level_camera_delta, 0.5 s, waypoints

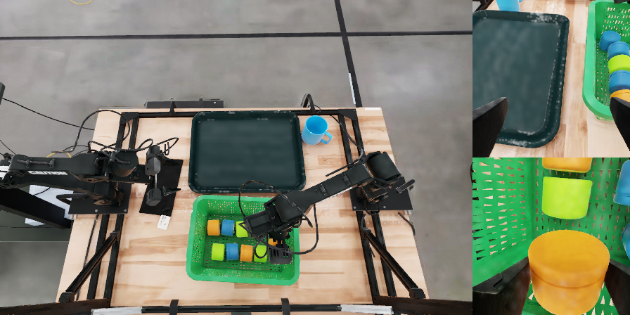R 115 924 123, -1 95 -30, 1 30 95, 51. L -201 839 317, 83 54 11, 13 0 -99, 80. Camera 1036, -1 91 42, 100 1 0

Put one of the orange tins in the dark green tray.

R491417533491528564487 L500500500500500500500
